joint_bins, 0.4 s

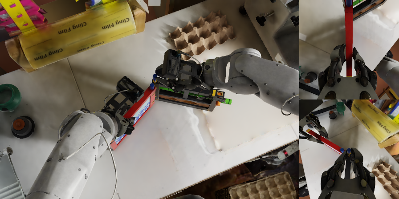R joints 57 -36 -57 -102 12 -26 9, 508 -155 195, 46 75 -48, 86 -52 1, 11. L joints 114 92 -118 -98 -56 -21 -17, 444 -32 151, 25 -45 -86, -88 -47 -1, 19. Camera 200 2 1063, 28 -12 -95, -39 -92 0

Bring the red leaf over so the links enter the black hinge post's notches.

124 128 127 128 124 129 124 0 128 128 128 128 128 128 128 10
